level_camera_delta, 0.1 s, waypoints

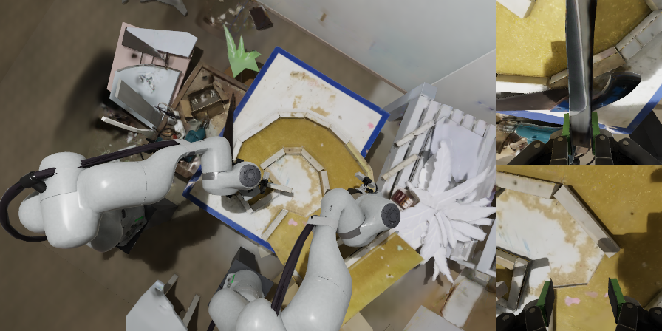R 339 1121 -46, -16 98 10, 84 19 -51, 63. L -60 1155 48, -18 98 4, -23 0 -97, 22. Camera 1359, 0 100 8, 100 0 0

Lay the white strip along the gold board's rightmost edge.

R497486504492518502499 L500500499500500500478
